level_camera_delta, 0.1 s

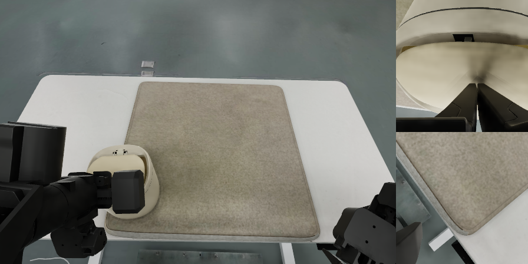R 247 395 60, -13 89 44, 57 -30 76, 70. L -160 401 149, 13 84 53, -99 14 1, 1. Camera 576, 2 83 55, 100 -2 0

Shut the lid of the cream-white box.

R500500500500500500499 L500515497498500500499
